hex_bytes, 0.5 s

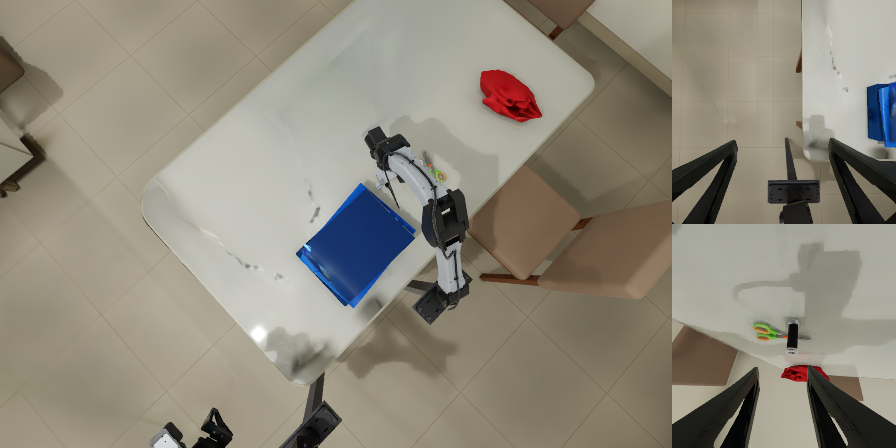R 259 984 336, 60 78 18, -42 12 90, 50. L -303 732 -357, -33 88 34, 70 -1 71, 97. Camera 1086, 0 99 14, 100 0 0

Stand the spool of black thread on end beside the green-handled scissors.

83D7E183C8348187C178C800800800800800800005
